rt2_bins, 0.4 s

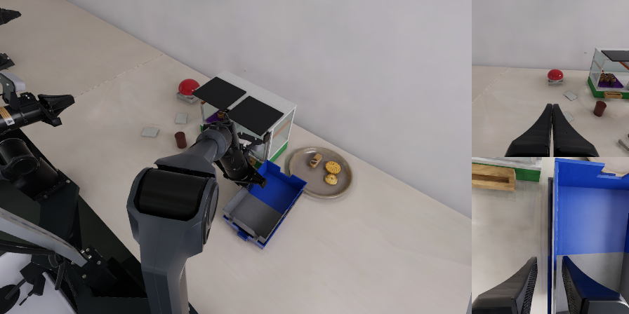R 364 -165 82, 21 -15 -96, 5 -98 17, 29. L 180 313 242, 97 4 -22, 4 -100 -1, 0. Camera 44 -403 698, 48 40 -78, 65 -76 0

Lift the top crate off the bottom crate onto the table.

0 128 128 128 128 128 128 178 128 128 128 128 128 128 255
